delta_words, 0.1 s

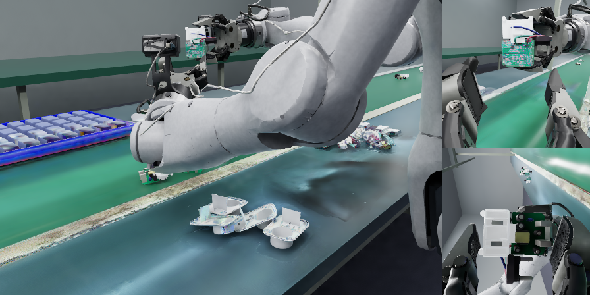R -58 55 979, -83 11 -55, 7 99 9, 75. L -73 89 887, 11 -48 87, 99 -7 -16, 63. Camera 355, 0 31 95, 100 0 0

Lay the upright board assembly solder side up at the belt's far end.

R left 3 up 7 near 1 tipnear 2 close 18 L right 1 up 1 away 5 tipaway 2 cw 1 tipleft 1 close 1
